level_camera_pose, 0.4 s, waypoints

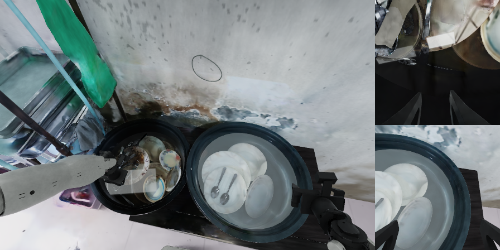R 403 624 184, 21 62 76, 98 -17 -13, 89. L -326 882 287, -1 100 -7, 96 -1 -29, 32. Base. Head 8 55. Camera 1722, 0 82 58, 100 0 0
R601656296521562576598483487089 L419721322499600493596499471032 B500500500 E500500

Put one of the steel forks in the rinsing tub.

R601656296521562576598484486089 L417731325499600493596499471032
